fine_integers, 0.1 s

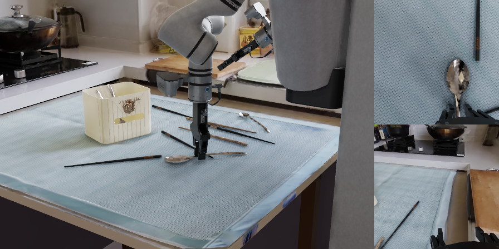R 417 -334 136, 78 20 -60, 25 -97 0, 63. L 224 130 18, 1 0 -100, 76 -65 1, 24. Camera -435 1183 511, 52 -79 -32, -84 -55 -1
41747,-33435,13574,-26894,-3460,-13527,6280,22446,12973,1772,28508,13099,96,2363

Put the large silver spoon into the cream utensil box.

41747,-33435,13574,-26894,-3460,-13527,6280,22474,13063,1483,28516,13104,107,2410
